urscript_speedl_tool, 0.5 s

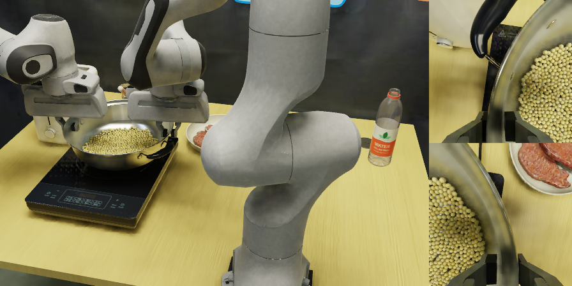R -113 610 979, -1 99 -13, 100 0 -8, 11. L -369 606 1003, 0 100 0, 100 0 -8, 11. Camera 745, 0 55 84, 100 0 0

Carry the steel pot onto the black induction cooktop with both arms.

speedl(in_tool([0.008, -0.027, 0.023, 0.00, 0.00, 0.00]), a=5) # right
rq_move(255) # right
speedl(in_tool([0.007, -0.027, 0.024, 0.00, 0.00, 0.00]), a=5) # left
rq_move(255) # left
